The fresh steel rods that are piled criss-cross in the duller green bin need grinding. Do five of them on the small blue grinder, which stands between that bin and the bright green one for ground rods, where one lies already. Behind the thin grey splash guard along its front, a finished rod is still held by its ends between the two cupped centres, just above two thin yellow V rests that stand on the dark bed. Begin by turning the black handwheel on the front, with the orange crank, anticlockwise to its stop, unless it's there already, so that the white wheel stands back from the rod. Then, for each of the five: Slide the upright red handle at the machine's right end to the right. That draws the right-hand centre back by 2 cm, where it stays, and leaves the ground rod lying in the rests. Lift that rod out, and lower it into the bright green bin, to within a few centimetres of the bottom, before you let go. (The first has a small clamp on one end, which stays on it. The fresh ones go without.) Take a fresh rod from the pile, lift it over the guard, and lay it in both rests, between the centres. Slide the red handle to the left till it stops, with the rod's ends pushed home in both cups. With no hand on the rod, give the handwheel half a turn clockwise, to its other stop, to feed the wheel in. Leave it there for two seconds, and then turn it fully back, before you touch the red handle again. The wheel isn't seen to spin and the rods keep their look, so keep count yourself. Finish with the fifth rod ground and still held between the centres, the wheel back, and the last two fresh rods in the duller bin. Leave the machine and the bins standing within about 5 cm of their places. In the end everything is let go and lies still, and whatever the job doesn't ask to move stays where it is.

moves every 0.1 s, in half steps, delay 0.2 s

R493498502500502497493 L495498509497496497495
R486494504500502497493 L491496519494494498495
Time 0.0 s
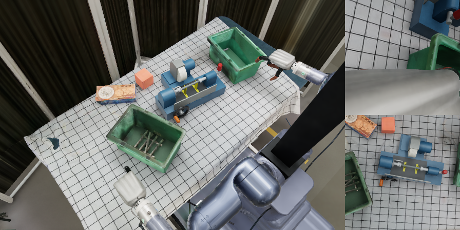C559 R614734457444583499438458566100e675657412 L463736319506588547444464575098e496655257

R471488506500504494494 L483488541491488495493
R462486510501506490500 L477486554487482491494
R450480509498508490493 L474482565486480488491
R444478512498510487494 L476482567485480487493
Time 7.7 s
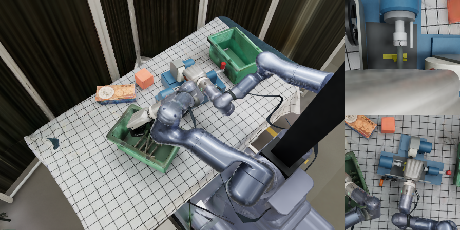C559 R521740440474596511453477585029e585672405 L472735372524597497404524518023e496647334

R498512499
R497514500
R497512500
R499506502
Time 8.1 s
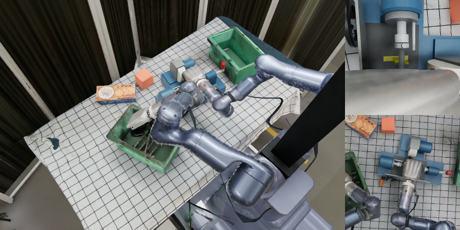C559 R521743439474596511453477585029e585674404 L472735372524597497404524518023e496647334

hold
hold
hold
L498518499
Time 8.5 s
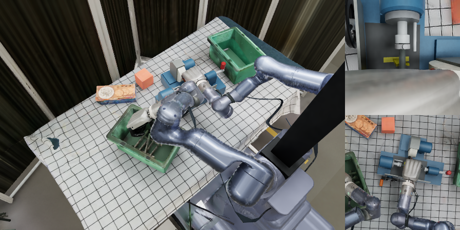C559 R520743439474596511452477585029e585675403 L472735372524597497404524518023e496648334

L498534499
L498556496
L497568497
L498570496
L497568497
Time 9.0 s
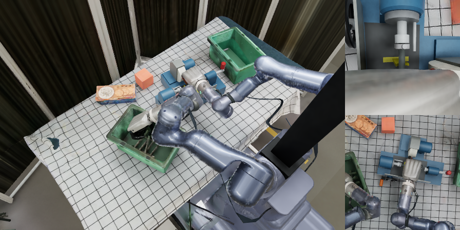C559 R521743439474596512452477585029e585675403 L471745372523597498404524518023e497654335

L496570499
L498568499
L501554498
L503544497
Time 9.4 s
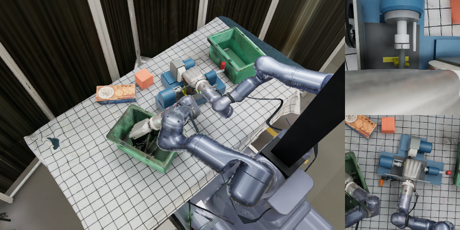C559 R521743440474596512452477585029e585675403 L471759372523597497404524518023e499664337

L501526498497500500495
L498512499497500500495
R500500500502500501491 L500506500500500500495
R500500500502500501491 L502506501
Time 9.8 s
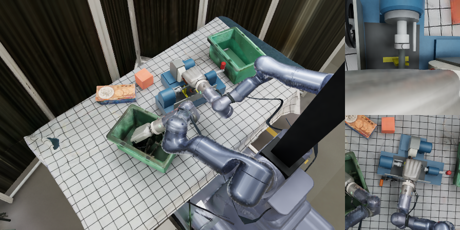C559 R521743440474596512452477585029e585675403 L471765371523597496404524517018e502669337

R501500498500500500490e494492498 L502506501
R503500500500500500492e494490498 L500504500
R498498499500500500490 L503504500501500498488
R498500499500500500495 L503504500501500498488
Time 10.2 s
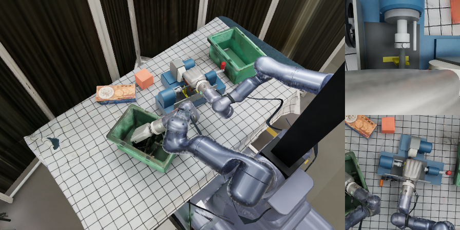C559 R521744440473596512453476585009e584675403 L471765371523597496404523517014e502670338

hold
hold
hold
R504500501 L501488498
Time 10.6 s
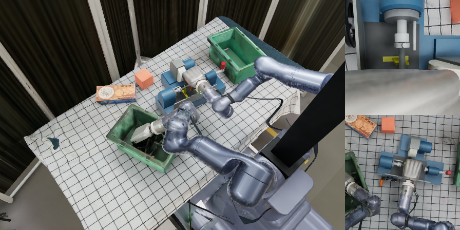C559 R521743440473596512453476585008e584674403 L471765371523597497404523518009e502669337

R507498504 L500472500
R510496506 L494446500
R512492508 L494428500
R509492508 L496444502
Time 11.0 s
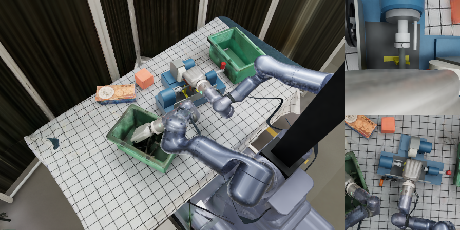C559 R521743440473596511452477585008e584673404 L472760371524597497405525518009e500666337

R505464507498500499497 L496428502
R505434504496500499497 L498400499
R520410517491502498497 L490388502
R537408525487502494497 L494396500
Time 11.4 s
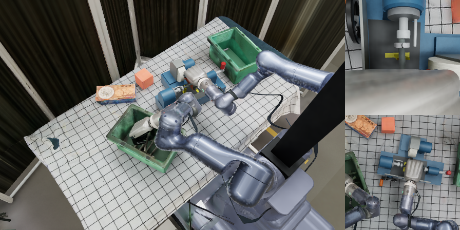C559 R523736440474596510451479585008e587667408 L471745370524597496405525518009e496656334

R537430527488504495497 L496424502
R527454518491502498497 L496448502
R513482506 L500474500
R505492504 L499488502
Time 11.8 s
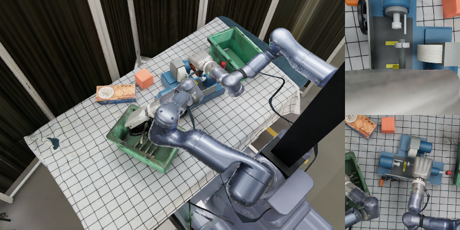C559 R528723444478598503451486586008e592655415 L471730370524597497405524518009e494646332

L499496502
L499496502
L499496502
L499496502
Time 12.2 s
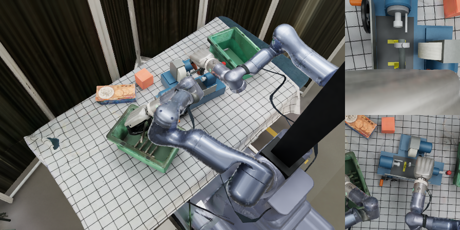C559 R529721444478598501451488586008e594653416 L471728370524597497405524518009e494644331

L499496502
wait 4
R509498514 L508500509502504501497
R519496524 L514500520502506504497
R532492542498500499497 L525502532503510505497
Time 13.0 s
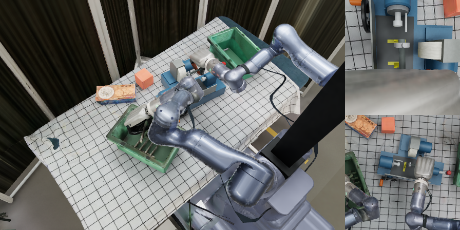C559 R530721445478598501451488586008e596652418 L471728371523597497404523518009e495644332

R540490551 L531502538503514505497
R537490551498502499497 L529500534503512505497
R537492549 L531500538502512507497
R540492551497498497497 L534502543503516508497
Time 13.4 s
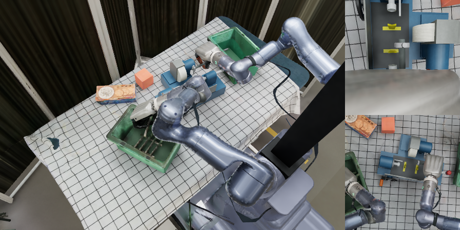C559 R537719454479598500452489587008e604649422 L477727378519598498406519527009e498646337

R545490558 L540502548506516508497
R526494534 L523502525502510504497
R526496534498500499497 L523502528500510506497
R534496543 L529500539503514508497
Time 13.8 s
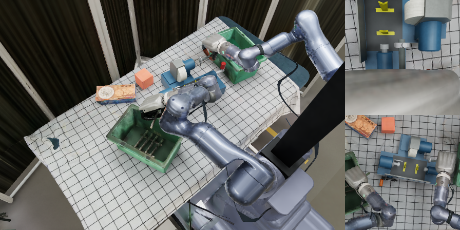C559 R545718464480598499452491587008e613646425 L483727386515599499408514536009e502647342

R546494559497502500497 L540502548506518508497
R526498537 L522502527503510505497
R526498537 L523502528502510504497
R534502546498498499497 L528502541505512507497
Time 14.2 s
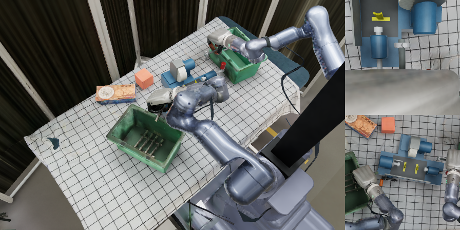C559 R552717473481598498452493587008e623643427 L489727394509600501411508545009e508649346

R548498561498502499497 L539504550505518507497
R528498535 L523502528502510504497
R528502535 L522502530503510505497
R536508547497498497497 L528502541503514508497
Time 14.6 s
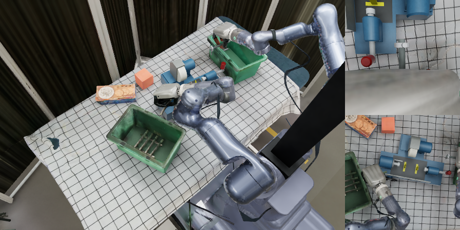C559 R559717482482598496452494587008e629642427 L495727402506600503415503553009e513651350

R549506562 L538504547503518508497
R528504535 L523502528503510505497
R528508532497500500497 L522504530503510505497
R534510546 L527504542505514507497
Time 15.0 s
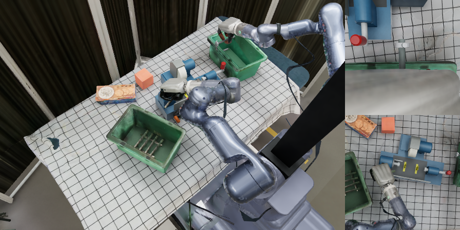C559 R567718491483598495452496587008e634641427 L501727410501600506421497561009e518653353

R551510560497502497497 L537506549505518507497
R531508535 L520504528503510505497
R523520528 L522506530503512505497
R528538535497500500497 L528506544505516507497
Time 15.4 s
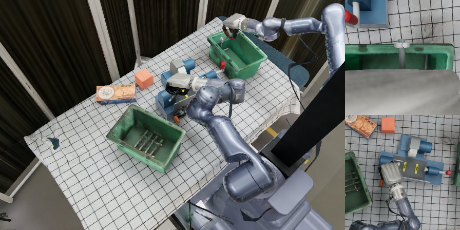C559 R574719500484598493451498587008e637643428 L507728418497600509427492568009e524655355

R538548544497502497497 L537508551505520507497
R523558528497500497497 L533510550505520507497
R511570512496500499497 L532512549505518507497
R506578505496498499497 L533512550505518507497
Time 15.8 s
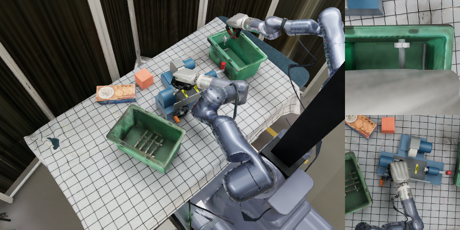C559 R579728507485599492452499588008e637649428 L513729428494599513437486576009e529658357

R503546503 L519506530503512505497
R500544497497500500497 L516512524502510504497
R497558500 L519520536503512505497
R498576496496500499497 L528524541503516505497
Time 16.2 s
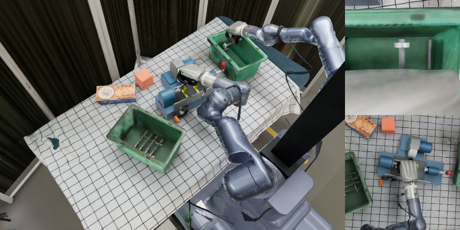C559 R581738508485598490451501587008e635657429 L517730435492598517444482581009e533661357

R497548497e481534497 L517516523502510504497
R496538499 L506520508
R497540500 L502526504502502501497
R497544495 L503528503
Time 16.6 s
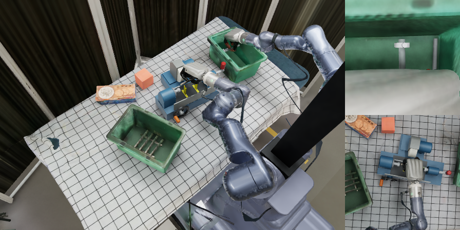C559 R581749508486598489452503588008e633666428 L521734441490598519451479585009e537666357

R497536497 L500522500
R498528499 L497518500
R497522497 L499514502
R498518499 L498514499
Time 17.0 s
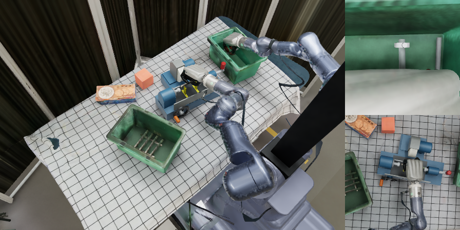C559 R580757508486598489452503587008e630673426 L522738441490598520452478585009e540670357

R498516499 L498512499e510500501
R497514497 L498512499e510498501
R497514497 L500510500
R498516499 L500512500
